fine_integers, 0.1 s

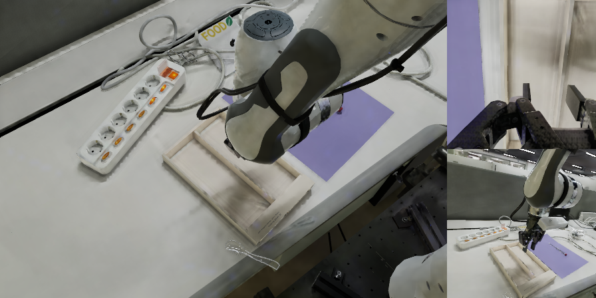R 421 61 88, 1 1 -100, -16 99 1, 45. Camera 98 370 872, 39 -29 -87, -59 -80 0
42062,6098,8786,-2438,31249,209,4477

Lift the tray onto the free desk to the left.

40667,13209,9371,-2510,31280,-14,4524
